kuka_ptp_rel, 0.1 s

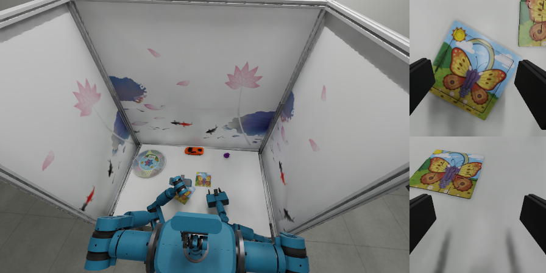R joints 111 -91 14 103 -29 -83 -118, 429 -77 68, 80 20 -57, 24 -97 0, 72. L joints -110 -105 149 -116 10 128 -54, 442 157 117, 34 0 -94, 0 -100 0, 71. Camera -83 -29 1294, 65 4 -76, 8 -100 1

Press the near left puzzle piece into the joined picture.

END
